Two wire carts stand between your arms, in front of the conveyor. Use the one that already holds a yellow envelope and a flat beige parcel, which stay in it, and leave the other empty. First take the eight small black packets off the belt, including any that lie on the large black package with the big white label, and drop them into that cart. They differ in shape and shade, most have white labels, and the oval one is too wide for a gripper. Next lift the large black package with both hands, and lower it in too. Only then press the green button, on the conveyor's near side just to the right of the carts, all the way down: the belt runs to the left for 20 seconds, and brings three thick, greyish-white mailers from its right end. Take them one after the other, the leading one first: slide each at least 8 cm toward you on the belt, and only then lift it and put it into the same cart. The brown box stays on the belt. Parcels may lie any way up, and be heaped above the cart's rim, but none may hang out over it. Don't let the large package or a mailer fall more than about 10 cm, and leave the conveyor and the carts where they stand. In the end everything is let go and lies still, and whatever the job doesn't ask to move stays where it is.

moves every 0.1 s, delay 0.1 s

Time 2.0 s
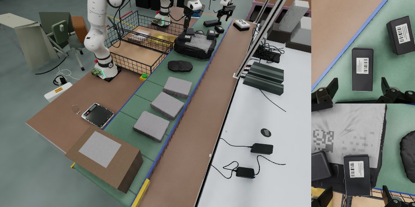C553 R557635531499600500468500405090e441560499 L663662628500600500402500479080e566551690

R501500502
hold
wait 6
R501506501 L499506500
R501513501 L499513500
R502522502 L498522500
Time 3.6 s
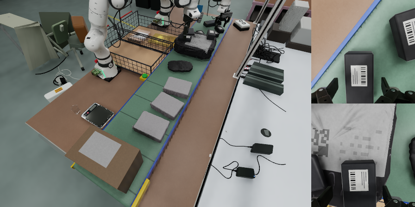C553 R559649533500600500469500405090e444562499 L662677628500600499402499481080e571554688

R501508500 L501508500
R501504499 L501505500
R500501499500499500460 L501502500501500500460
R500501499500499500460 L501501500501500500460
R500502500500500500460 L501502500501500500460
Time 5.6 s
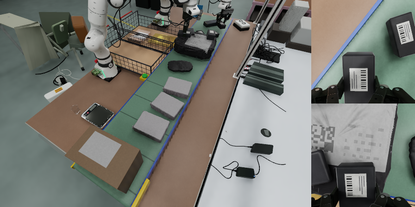C553 R556643536501600500472500404063e440560500 L660666628500600500402500481055e566551690

R460505531501487497490 L445495505500504500490
R458505535501485496490 L438497506501505500490
R454506537501485496490 L432498507501505500490
R456506536501485497490 L434498505500504499490
R457507535501485497490 L436499506500505499490
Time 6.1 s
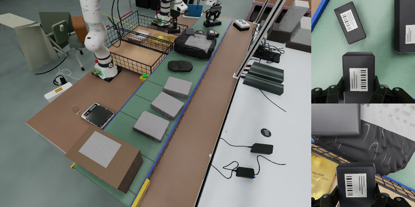C553 R535645554505600502498503400063e425551503 L631663630500600502401500489055e547540697

R457506535501485496490 L435499507501505499490
R456506536501485496490 L434498507501505499490
R455506537502485496490 L434498506500504499490
R457506536502484497490 L434498506500504500490
R457506536501484497490 L435499507501505500490
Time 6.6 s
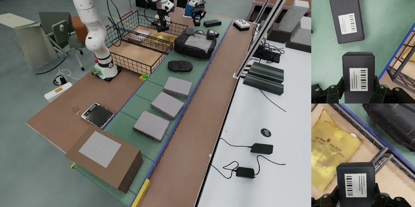C553 R512649573510599507528504404063e410547507 L597663633501600504400501499055e524536706

R456506536501485497490 L435499506501505500490
R456506537501485496490 L435498507501504499490
R457507536501485496490 L435498507500504500490
R457507537501485497490 L435499507501505500490
R457507537501484497490 L435499507501505500490
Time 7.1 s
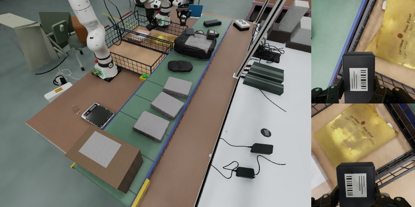C553 R489654593513598512555503416063e399546509 L563663636502600506400502508055e507537721

R457506536501485496490 L435499507501504499490
R456506537501485496490 L435499510501504499490
R457506537501485497490 L436500513501505500490
R458507536501485497490 L438500517501505500490
R458507538501484497490 L439499520501504500490
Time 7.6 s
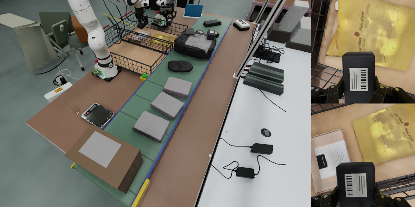C553 R466657612515597518577500436063e396546512 L529663641503600507402502518055e501542738

R457508538501484497490 L439499524501504499490
R458507538501485497490 L440499525500505500490
R462513536501485497490 L442503527501505500490
R462520535501485497490 L443506529501504500490
R471528528501491498490 L451518523501503499490e501500501
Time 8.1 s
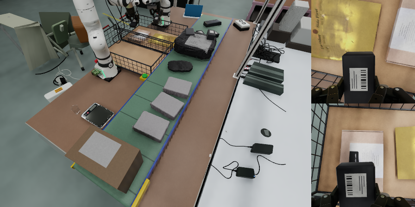C553 R443663631514596524592496461063e402548517 L497664653504600509404502527055e504546752

R478531524 L457528518e495494486
R487534517 L470539509
R490534514 L477542504
R495525509 L487533501
R497516507 L492524500
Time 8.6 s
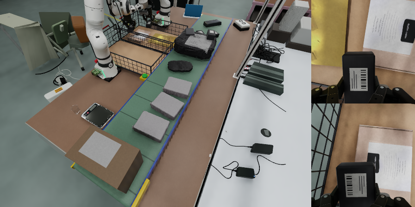C553 R433681640513596525594496466063e418554527 L480680661505599509404502529055e502543742

R500503504500500499525 L498508499500501500526
R500498503500500499525 L499501500500501500526
R502495502500500499525 L500497500500500500526
R501497501500500500518 L501498501500500499518
R500498500500500500509 L501499501500500499508
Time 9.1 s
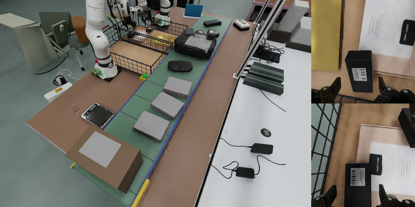C553 R433684641514596526594495466083e420556529 L478683661505599509405502530076e501541735

hold
hold
hold
hold
hold
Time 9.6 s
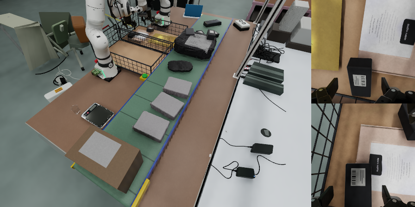C553 R433683641514596526594495466088e419555529 L478683661505599509405502530081e501541737

hold
R503491499 L504491499
R506483497 L507482498
R513467492 L515464495
R515458489 L520455494
R528456482500508502500 L537459487500498501500
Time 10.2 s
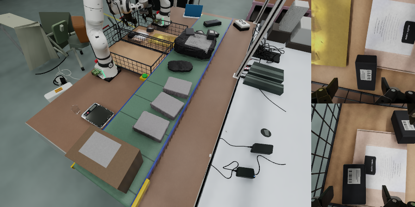C553 R437674640515596526594495466088e415552524 L483673659506599509404503529081e502544745

R537462476501517504500 L548470482500495501500
R548476471502524506500 L559488475500493501492
R550486470503529508500 L561496473500492501492
R552492470503531508500 L561502473499492500495
R553491470502531507500 L561502473499492501500
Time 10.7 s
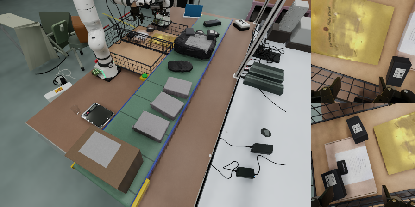C553 R460659626515596523572505431088e403547515 L510662648504600508402503517072e500546749

R551489471502531507500 L560502473499492501500
R551489472502531508500 L560501472499492501500
R553490471503531507500 L560501473499493500500
R553490472503531507500 L561501474499492500500
R553490472502531507500 L562501475499492501500
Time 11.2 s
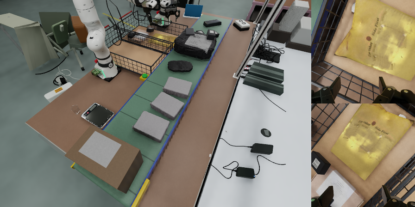C553 R488654609514597518519515403088e407547512 L542662634503600506400503501073e501540727

R552490472502531508500 L562502475499492501500
R554490472502531508500 L562502476499492501500
R554491472502531508500 L562502476499492500500
R554491472502531507500 L562501477499492500500
R554490472502531507500 L563502478499492500500
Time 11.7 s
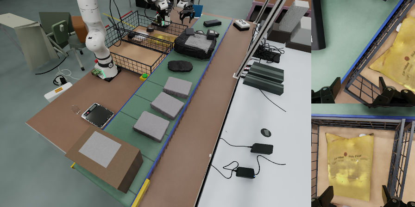C553 R516649593510598515458518411088e419550509 L575662622501600504401502485073e519536706

R553490472502531507500 L563502480499492501500
R554490472502530508500 L564502480499491501500
R555491472502531508500 L564502481500491501500
R555491471502531508500 L564501481500492500500
R555490472502531507500 L563502481499492500500
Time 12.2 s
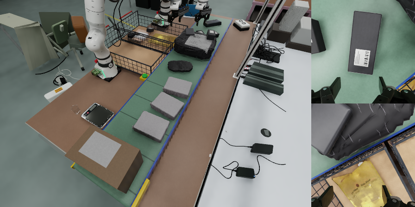C553 R544644576505599515413512451088e435557507 L609662612501600502405501469073e544541693

R554490473502531507500 L564502481499492501500
R550492475501528507500 L558503483500492501500
R545493478501525507500 L554502484500493501500
R532494486501517504500 L536502488500496500500
R522495491500511502500 L524501492500497500500
